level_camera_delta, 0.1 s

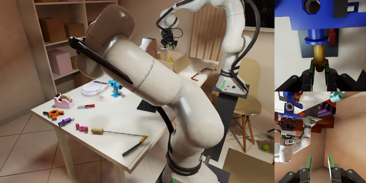R 261 350 1346, 7 35 -93, 99 11 12, 32. L 64 536 947, 0 100 3, 94 1 -35, 18. Camera 642, 0 48 88, 100 1 0

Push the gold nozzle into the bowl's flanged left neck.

R499500500500501500499 L502500515499500501482
